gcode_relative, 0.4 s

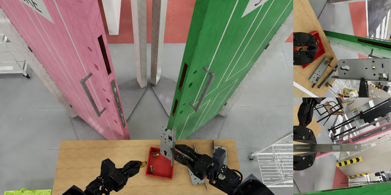R 389 -124 162, 61 73 -31, 66 -68 -31, 20. L 350 30 62, 51 -69 -52, -67 -69 26, 6. Camera 149 -3 1148, 44 -1 -90, -4 -100 0

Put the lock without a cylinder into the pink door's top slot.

T1 G91 G1 X-11.4 Y-52.9 Z22.4 A-2.3 B-20.6 C-4.3 S0.0
T2 G91 G1 X12.3 Y-54.4 Z-32.4 A16.2 B1.8 C-26.5 S0.0
